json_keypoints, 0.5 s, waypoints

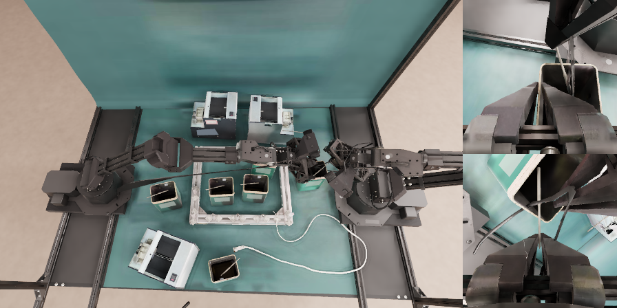R 85 -326 152, 36 23 -90, 53 74 40, 1. L 94 -278 123, 18 -82 -54, -98 -22 0, 3. Camera -315 4 979, 45 1 -89, 4 -100 1
{"right": {"points": [42.1, -353.6, 260.9, 79.2, -333.7, 148.1, 90.5, -318.0, 156.6]}, "left": {"points": [71.7, -179.7, 188.0, 82.8, -280.8, 123.3, 104.8, -276.0, 123.4]}}

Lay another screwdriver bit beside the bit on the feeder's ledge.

{"right": {"points": [42.2, -352.9, 266.1, 79.3, -331.2, 153.6, 90.1, -316.5, 161.8]}, "left": {"points": [77.5, -178.5, 190.1, 77.4, -281.1, 124.1, 119.8, -272.1, 124.4]}}
